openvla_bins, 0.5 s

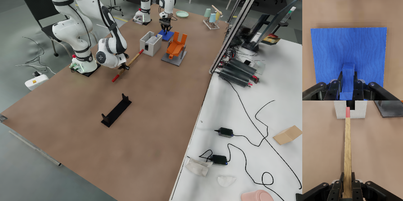R -211 -283 1152, 26 -8 96, 88 42 -20, 17. L 165 -787 1572, -7 57 82, -89 -41 21, 23. Camera 861, 7 -57 -82

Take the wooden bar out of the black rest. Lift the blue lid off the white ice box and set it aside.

129 127 131 127 128 128 1 128 129 130 128 128 128 1
